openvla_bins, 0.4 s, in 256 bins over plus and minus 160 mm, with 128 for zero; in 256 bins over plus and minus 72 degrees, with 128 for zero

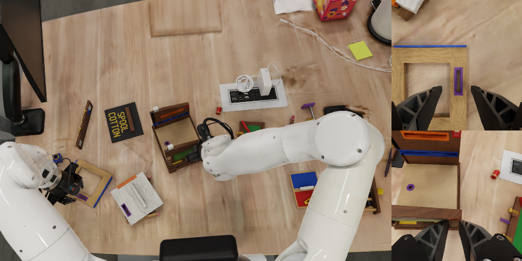R 27 55 1126, -17 -7 98, 93 -35 14, 12. L -392 203 1151, 18 44 88, -44 83 -33, 41. Camera 1169, -1 -40 -91

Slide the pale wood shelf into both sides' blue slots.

128 128 128 128 128 128 0 130 135 141 128 127 128 0
